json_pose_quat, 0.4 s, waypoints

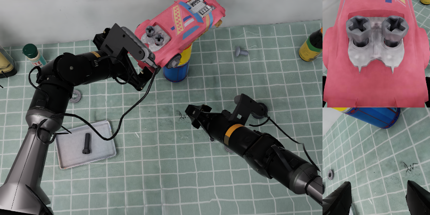R 337 -67 138, 61 43 -67, -25 -70 -67, 54. L 454 60 247, 44 -62 -64, -81 -58 0, 93. Camera 91 49 953, 32 -3 -95, -10 -100 0
{"right": {"position": [0.337, -0.067, 0.138], "rotation": [0.312, -0.884, 0.231, -0.262], "gripper": 0.054}, "left": {"position": [0.454, 0.060, 0.247], "rotation": [0.193, 0.807, -0.414, 0.374], "gripper": 0.093}}

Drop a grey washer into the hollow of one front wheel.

{"right": {"position": [0.309, -0.100, 0.095], "rotation": [0.134, -0.973, 0.034, -0.183]}, "left": {"rotation": [0.195, 0.806, -0.416, 0.374], "gripper": 0.083}}
